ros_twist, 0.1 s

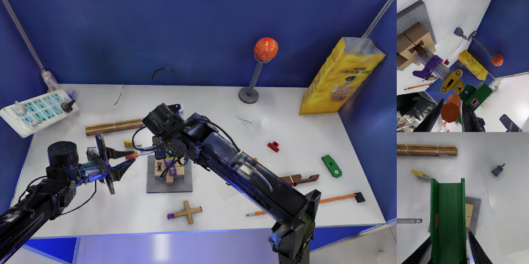R 370 8 206, 47 10 -87, 21 -98 0, 34. L 359 123 163, 52 -78 -36, 69 14 71, 16. Camera -2 9 853, 54 -10 -84, -6 -99 8

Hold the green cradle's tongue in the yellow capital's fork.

right_twist: {linear: {x: 0.016, y: -0.005, z: 0.030}, angular: {x: 0.03, y: 0.15, z: 0.05}}
right_gripper: {position: 0.023}
left_twist: {linear: {x: 0.000, y: 0.000, z: 0.000}, angular: {x: 0.00, y: 0.00, z: 0.00}}
left_gripper: {position: 0.002}
